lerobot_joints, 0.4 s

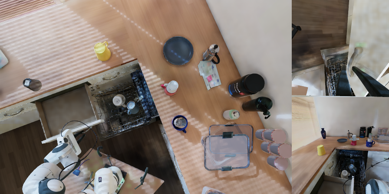R joints 116 28 -38 -148 -61 155 57, 183 349 -156, 58 -14 -80, 67 64 38, 20. Camera 450 -66 1333, 12 5 -99, 38 -92 0
{"j1.pos": 116.0, "j2.pos": 28.1, "j3.pos": -38.1, "j4.pos": -148.5, "j5.pos": -60.9, "j6.pos": 155.3, "j7.pos": 57.2, "grip.pos": 25}

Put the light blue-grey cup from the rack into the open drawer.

{"j1.pos": 119.5, "j2.pos": 8.9, "j3.pos": -39.6, "j4.pos": -153.4, "j5.pos": -57.4, "j6.pos": 139.9, "j7.pos": 51.0, "grip.pos": 25}
